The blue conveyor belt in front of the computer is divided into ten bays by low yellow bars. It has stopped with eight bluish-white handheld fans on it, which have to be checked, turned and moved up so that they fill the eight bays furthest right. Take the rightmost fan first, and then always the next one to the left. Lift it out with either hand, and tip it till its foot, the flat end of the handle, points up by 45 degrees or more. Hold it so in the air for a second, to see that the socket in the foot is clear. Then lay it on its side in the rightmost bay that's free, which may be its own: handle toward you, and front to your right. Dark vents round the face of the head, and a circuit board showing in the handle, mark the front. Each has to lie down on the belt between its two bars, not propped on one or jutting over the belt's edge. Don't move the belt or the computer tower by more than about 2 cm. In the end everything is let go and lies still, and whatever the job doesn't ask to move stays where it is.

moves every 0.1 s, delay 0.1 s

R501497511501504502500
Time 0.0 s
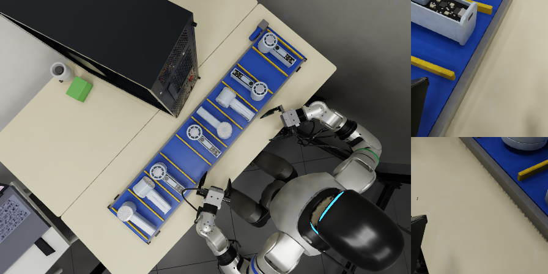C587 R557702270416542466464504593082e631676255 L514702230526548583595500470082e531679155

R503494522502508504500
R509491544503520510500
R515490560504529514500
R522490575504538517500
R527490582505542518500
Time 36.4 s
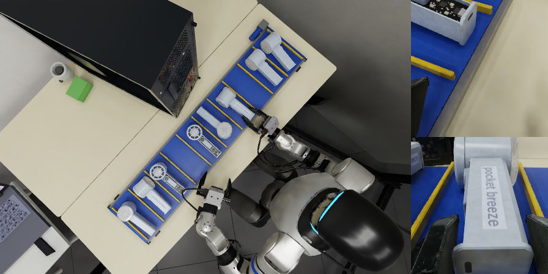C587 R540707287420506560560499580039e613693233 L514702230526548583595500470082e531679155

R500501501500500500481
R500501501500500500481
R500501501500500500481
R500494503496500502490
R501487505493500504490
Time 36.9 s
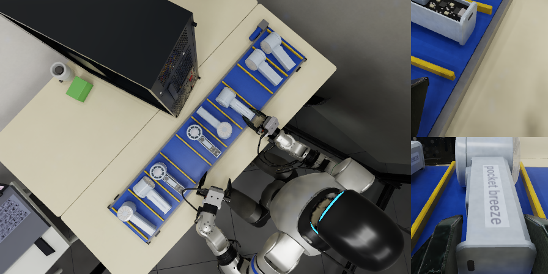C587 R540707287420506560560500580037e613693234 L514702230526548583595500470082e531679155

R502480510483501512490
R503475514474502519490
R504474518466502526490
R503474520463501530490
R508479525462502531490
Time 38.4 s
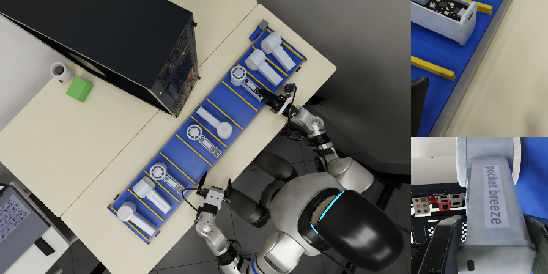C587 R551702306418510556508599493037e610693241 L514702230526548583595500470082e531679155

R500495502
R499493502
R499493502
R499494501
R499495501
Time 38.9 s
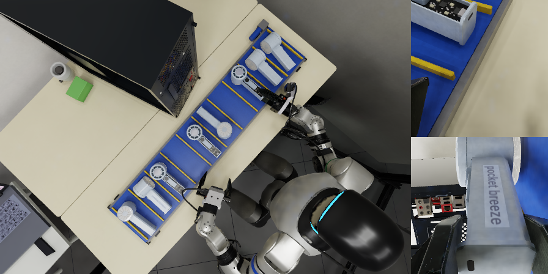C587 R551701306418510556507600494037e609694241 L514702230526548583595500470082e531679155

R499496501
hold
hold
hold
R499503499
R497507498499500501490
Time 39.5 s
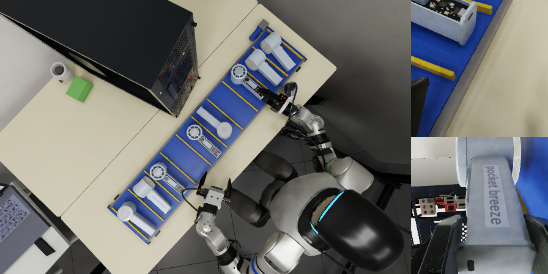C587 R551700307418508556506600495037e608694241 L514702230526548583595500470082e531679155

R497511498
R498515498
R499512498499500499515e491502497
R499509499499500499515e489502497
R504506495499500499511
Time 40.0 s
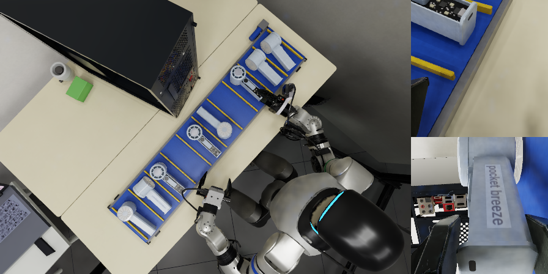C587 R550702306417506556504600495044e608694241 L514702230526548583595500470082e531679155

R510508491
R517506483499499498500
R522506478499498498500
R520506480498498498500
R515503484
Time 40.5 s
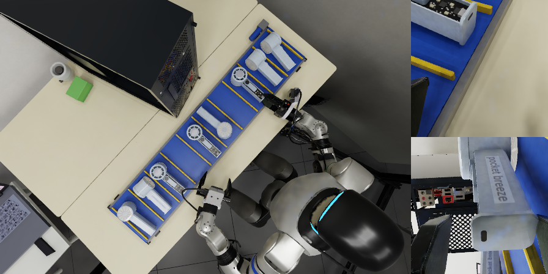C587 R556703301417507556505600496050e609694236 L514702230526548583595500470082e531679155

R508502491499499500512e503499492 Le500500500
R505501494503500496512e500500493
R503503497502500495506e502499495 Le500500500
R504502497505501492500
R503505497503500494500e506498496 Le500500500
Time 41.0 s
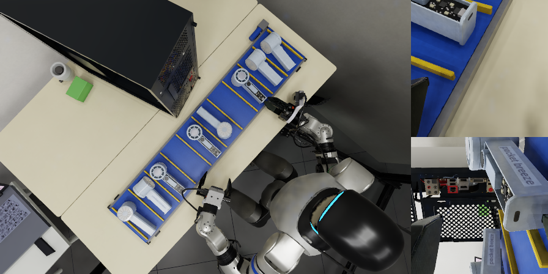C587 R559701298416505554506600500061e611694233 L514702230526548583595500470082e531679155

R503503497512501487500
R503502497521501480500
R504502498517502483500e508497493 Le500500500
R503503499521502480500
R502502500528502475500
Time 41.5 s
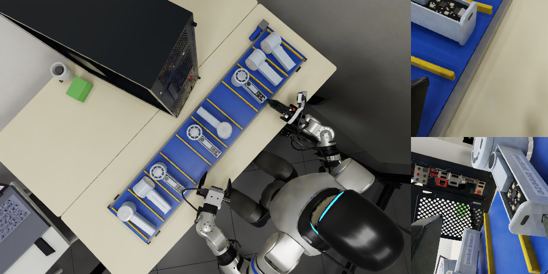C587 R559699297418507556524594523061e614693231 L514702230526548583595500470082e531679155

R502503500522502480500e507497495 Le500500500
R502503501524502479500
R502503502529502475500
R502502503537502470500
R501501504539502469500
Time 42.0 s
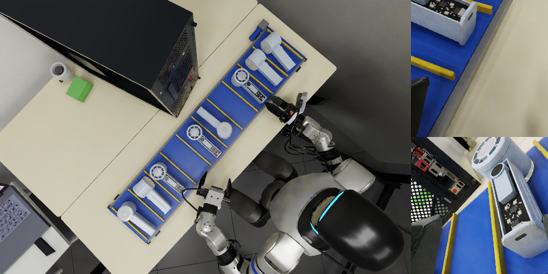C587 R559697298421508560550566557061e616692230 L514702230526548583595500470082e531679155

R500502505537503471500
R500503505535503473500
R500505505527502479500
R499505505520502484500
R500505503510502491500
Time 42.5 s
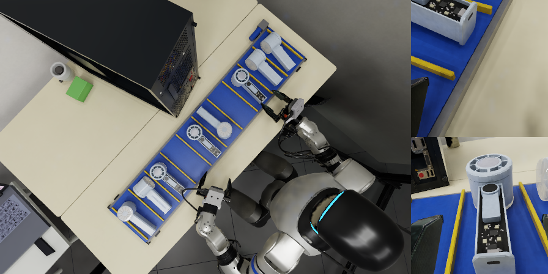C587 R557696299423504564564510576061e617691231 L514702230526548583595500470082e531679155

R502506502504502495500
R503505501501502497500
R503505501
R503505501
R503504501
